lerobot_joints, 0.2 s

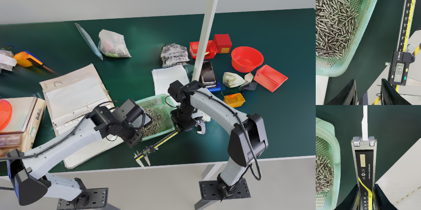R joints 31 97 84 -79 -12 90, 237 -127 139, -14 17 -98, -86 -51 4, 16. L joints -52 83 78 -65 2 -3, 189 54 185, 17 -29 -94, -77 -64 5, 29. Camera -134 -27 882, 57 -2 -82, -6 -100 -2
{"right_j1.pos": 30.7, "right_j2.pos": 97.2, "right_j3.pos": 83.8, "right_j4.pos": -78.6, "right_j5.pos": -12.4, "right_j6.pos": 89.9, "right_grip.pos": 16, "left_j1.pos": -52.1, "left_j2.pos": 83.0, "left_j3.pos": 77.9, "left_j4.pos": -65.3, "left_j5.pos": 2.3, "left_j6.pos": -2.8, "left_grip.pos": 30}

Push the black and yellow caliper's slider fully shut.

{"right_j1.pos": 33.2, "right_j2.pos": 99.7, "right_j3.pos": 90.7, "right_j4.pos": -80.0, "right_j5.pos": -14.8, "right_j6.pos": 90.8, "right_grip.pos": 0, "left_j1.pos": -55.4, "left_j2.pos": 85.6, "left_j3.pos": 82.2, "left_j4.pos": -64.7, "left_j5.pos": -0.1, "left_j6.pos": -3.8, "left_grip.pos": 31}
